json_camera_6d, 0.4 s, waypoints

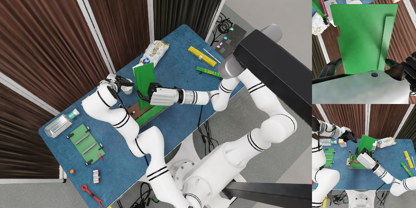R -35 -71 931, -59 -49 64, -81 34 -48, 90, tips -7 48 131, -8 154 137, -15 88 81, -33 87 76, -52 92 73. L -104 -87 889, 80 -1 60, -57 -34 75, 26, tips -7 73 137, -5 123 144, 6 89 89, 23 90 84, 42 97 82. Camera 1201, 0 -33 -94
{"right": {"position": [-0.035, -0.071, 0.931], "rotation": [-0.022, 0.801, 0.599, -0.807, 0.339, -0.483], "gripper": 0.090, "thumb": [-0.007, 0.048, 0.131], "index": [-0.008, 0.154, 0.137], "middle": [-0.015, 0.088, 0.081], "ring": [-0.033, 0.087, 0.076], "little": [-0.052, 0.092, 0.073]}, "left": {"position": [-0.104, -0.087, 0.889], "rotation": [-0.194, 0.941, 0.278, -0.572, -0.339, 0.747], "gripper": 0.026, "thumb": [-0.007, 0.073, 0.137], "index": [-0.005, 0.123, 0.144], "middle": [0.006, 0.089, 0.089], "ring": [0.023, 0.090, 0.084], "little": [0.042, 0.097, 0.082]}}

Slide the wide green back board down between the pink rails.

{"right": {"position": [-0.035, -0.071, 0.931], "rotation": [-0.023, 0.801, 0.599, -0.807, 0.339, -0.483], "gripper": 0.045, "thumb": [-0.007, 0.048, 0.130], "index": [-0.008, 0.154, 0.137], "middle": [-0.015, 0.088, 0.081], "ring": [-0.033, 0.087, 0.076], "little": [-0.052, 0.092, 0.073]}, "left": {"position": [-0.096, -0.089, 0.893], "rotation": [-0.201, 0.937, 0.285, -0.572, -0.349, 0.743], "gripper": 0.032, "thumb": [-0.007, 0.074, 0.137], "index": [-0.005, 0.122, 0.144], "middle": [0.006, 0.089, 0.089], "ring": [0.023, 0.090, 0.084], "little": [0.042, 0.097, 0.082]}}
